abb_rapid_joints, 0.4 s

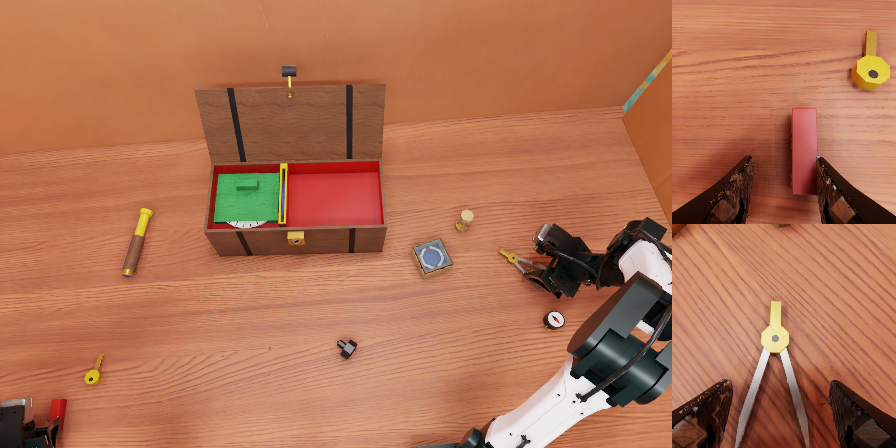R joints -45 126 86 -51 -35 -96, 349 -469 35, 42 40 -82, 75 -66 5, 61. L joints 84 95 41 -28 36 81, 128 501 27, 60 4 -80, 3 -100 -3, 45. Camera 62 -36 909, 43 -3 -90, -9 -100 -1
T_ROB_R: MoveAbsJ [-45.5,125.5,86.1,-51.3,-35.1,-95.6], vmax, fine, tool0;
T_ROB_R: g_MoveTo 61.3;
T_ROB_L: MoveAbsJ [83.5,95.4,41.1,-28.1,36.4,80.7], vmax, fine, tool0;
T_ROB_L: g_MoveTo 44.7;

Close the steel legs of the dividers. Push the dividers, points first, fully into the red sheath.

T_ROB_R: MoveAbsJ [-44.8,128.0,85.2,-49.9,-35.7,-94.1], vmax, fine, tool0;
T_ROB_R: g_MoveTo 61.5;
T_ROB_L: MoveAbsJ [82.2,96.6,39.5,-27.0,35.5,79.7], vmax, fine, tool0;
T_ROB_L: g_MoveTo 43.9;
